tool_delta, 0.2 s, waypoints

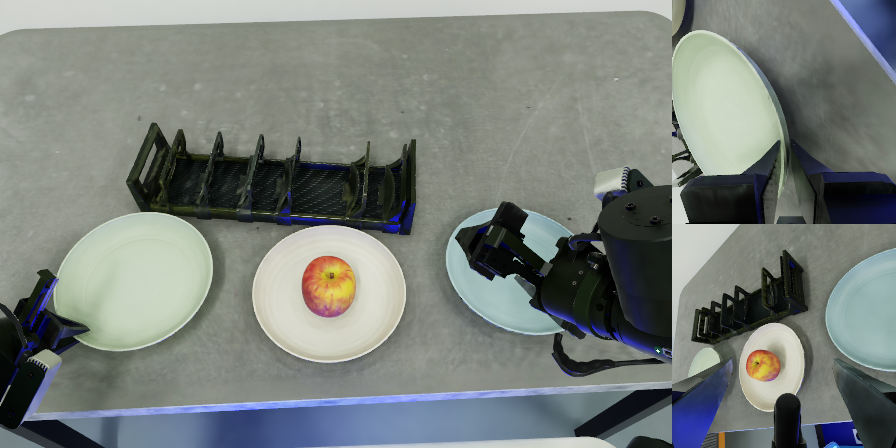R 154 418 254, -39 63 66, 77 62 -14, 86. L -310 572 245, 36 79 49, -50 61 -61, 8. Camera 610, 0 82 58, 100 0 0

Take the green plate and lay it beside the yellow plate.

R500500500500500500502 L504502506501502499492
